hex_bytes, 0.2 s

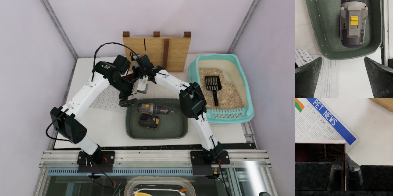R -103 828 634, -56 65 52, 80 25 55, 3. L -90 718 420, 58 81 -9, -16 1 -99, 85. Camera 949, -3 86 51, 100 3 0

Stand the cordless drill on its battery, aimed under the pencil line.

800800800800800800FFF8008068057F87FA801030
